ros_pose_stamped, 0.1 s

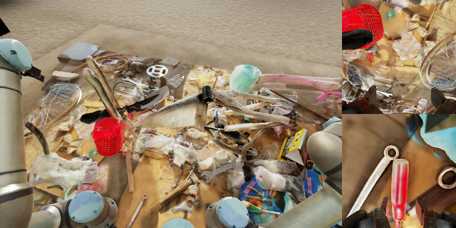R 363 -989 72, 22 13 -97, -27 96 6, 46. L 378 529 564, 46 0 -89, -1 100 0, 88. Camera -121 -48 960, 65 2 -76, 4 -100 1
right_pose: {position: {x: 0.3626, y: -0.9886, z: 0.0721}, orientation: {x: -0.134, y: 0.983, z: 0.049, w: 0.118}}
right_gripper: {position: 0.0459}
left_pose: {position: {x: 0.3782, y: 0.5285, z: 0.5637}, orientation: {x: -0.006, y: 0.971, z: 0.001, w: 0.237}}
left_gripper: {position: 0.0876}

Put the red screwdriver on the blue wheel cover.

right_pose: {position: {x: 0.3722, y: -0.9888, z: 0.0515}, orientation: {x: -0.124, y: 0.986, z: 0.027, w: 0.106}}
right_gripper: {position: 0.0457}
